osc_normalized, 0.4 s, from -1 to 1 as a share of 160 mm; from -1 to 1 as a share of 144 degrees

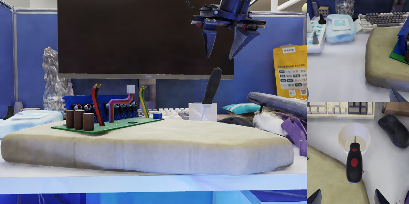R 487 -166 211, 54 10 -83, 18 -98 0, 57. L 239 291 130, 97 -5 -23, -4 -100 4, 88. Camera -36 -10 123, 100 0 -5, 0 -100 0

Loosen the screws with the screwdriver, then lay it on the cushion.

[0.129, 0.010, -0.181, 0.003, -0.008, 0.002, -0.30, 0.000, 0.000, 0.000, 0.000, 0.000, 0.000, -1.00]
